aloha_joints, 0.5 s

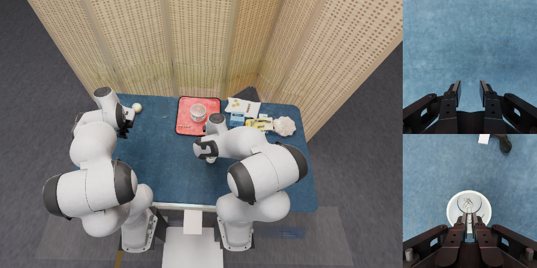R joints 11 -12 8 -163 3 151 -38, 343 -135 120, 0 0 -100, 16 -99 0, 7. L joints 22 -22 -11 -151 -6 129 64, 393 325 232, 0 -1 -100, -100 6 0, 28. Camera -196 -44 1231, 51 -2 -86, -1 -100 2
[0.384, -0.375, -0.199, -2.629, -0.098, 2.259, 1.108, 0.33, 0.190, -0.208, 0.143, -2.840, 0.057, 2.632, -0.661, 0.08]

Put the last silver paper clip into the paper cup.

[0.384, -0.375, -0.199, -2.629, -0.098, 2.258, 1.108, 0.33, 0.185, -0.163, 0.147, -2.834, 0.048, 2.671, -0.654, 0.00]
